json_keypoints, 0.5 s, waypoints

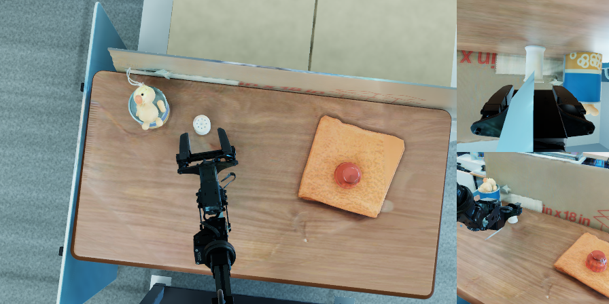R 372 89 67, 90 23 -38, -26 96 -5, 49. Camera 271 52 1240, 7 -1 -100, 12 -99 1
{"arm": {"points": [264.6, 61.3, 111.8, 381.5, 55.6, 68.3, 363.2, 121.9, 65.1]}}

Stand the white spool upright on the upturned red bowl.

{"arm": {"points": [286.9, 68.5, 93.7, 403.9, 62.1, 50.3, 385.6, 129.2, 47.0]}}
